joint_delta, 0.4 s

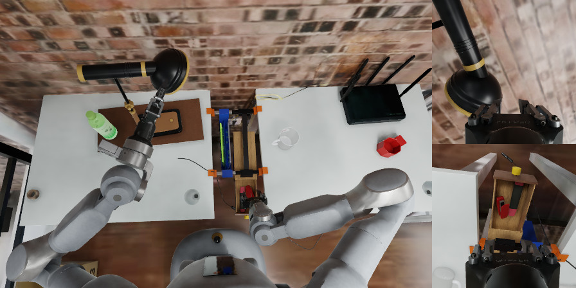R joints 10 46 -98 135 -70 -16 -76, 310 -144 51, 50 2 -87, -9 100 -3, 50. L joints 41 -31 -7 -133 -125 -19 -37, 563 136 492, 94 -33 1, -15 -38 91, 32. Camera 168 5 1148, 31 -1 -95, -4 -100 0

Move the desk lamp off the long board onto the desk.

R500500500500500500500501 L640385373517546395460501
